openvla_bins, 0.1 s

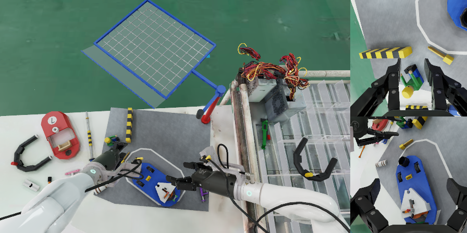R -2 193 757, -79 -6 61, 60 -27 75, 98. L -201 129 833, 11 -14 98, -20 97 16, 37. Camera 918, 4 -34 -94

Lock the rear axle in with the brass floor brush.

128 128 128 128 128 128 252 127 130 128 126 132 116 80
